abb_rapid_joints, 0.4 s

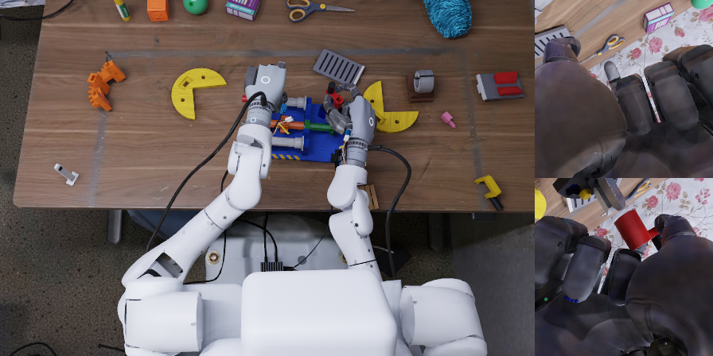R joints -77 2 -15 -117 -43 -19 -15, 551 -121 148, 70 51 -50, -59 81 -1, 14, tips -53 -157 226, -52 -177 227, -25 -142 130, -7 -151 124, 12 -154 121. L joints 47 22 44 -121 89 36 -34, 563 7 177, 42 -7 -90, 90 15 41, 35, tips -55 143 227, -55 188 228, -20 146 129, -1 148 123, 18 153 118. Camera -14 54 1279, 29 -1 -96, -2 -100 0
T_ROB_R: MoveAbsJ [-76.6,1.7,-15.3,-116.8,-43.1,-19.4,-14.5], vmax, fine, tool0;
T_ROB_R: g_MoveTo 13.7;
T_ROB_R: Set_thumb [-53.0,-156.9,226.4];
T_ROB_R: Set_index [-52.4,-177.3,226.6];
T_ROB_R: Set_middle [-25.3,-141.9,130.5];
T_ROB_R: Set_ring [-7.0,-150.5,123.6];
T_ROB_R: Set_little [12.2,-154.5,120.9];
T_ROB_L: MoveAbsJ [46.8,21.6,44.2,-120.9,88.8,36.4,-33.5], vmax, fine, tool0;
T_ROB_L: g_MoveTo 35.3;
T_ROB_L: Set_thumb [-54.6,142.8,227.4];
T_ROB_L: Set_index [-55.3,187.8,227.6];
T_ROB_L: Set_middle [-20.4,145.6,129.1];
T_ROB_L: Set_ring [-1.0,148.5,123.3];
T_ROB_L: Set_little [18.1,153.2,118.4];

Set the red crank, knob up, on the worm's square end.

T_ROB_R: MoveAbsJ [-76.3,2.0,-15.7,-116.2,-43.0,-19.1,-15.0], vmax, fine, tool0;
T_ROB_R: g_MoveTo 0.0;
T_ROB_L: g_MoveTo 37.0;
T_ROB_L: Set_thumb [-54.4,143.7,227.2];
T_ROB_L: Set_index [-55.2,187.6,227.6];
